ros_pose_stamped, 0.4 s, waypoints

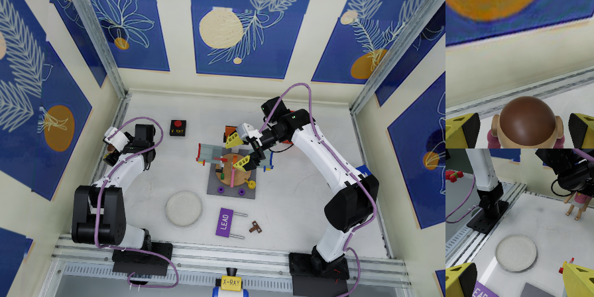R 256 24 292, -36 87 -34, 92 38 0, 66. L 325 458 163, 31 86 -42, 94 -33 1, 69. Camera -119 40 946, 52 2 -85, 7 -100 2
right_pose: {position: {x: 0.2559, y: 0.0240, z: 0.2921}, orientation: {x: -0.456, y: -0.682, z: -0.317, w: 0.477}}
right_gripper: {position: 0.0656}
left_pose: {position: {x: 0.3250, y: 0.4576, z: 0.1632}, orientation: {x: -0.686, y: -0.488, z: -0.443, w: 0.309}}
left_gripper: {position: 0.0690}

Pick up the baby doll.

right_pose: {position: {x: 0.2561, y: 0.0239, z: 0.2916}, orientation: {x: -0.456, y: -0.682, z: -0.317, w: 0.476}}
right_gripper: {position: 0.0662}
left_pose: {position: {x: 0.3267, y: 0.4592, z: 0.1548}, orientation: {x: -0.689, y: -0.484, z: -0.445, w: 0.305}}
left_gripper: {position: 0.0703}
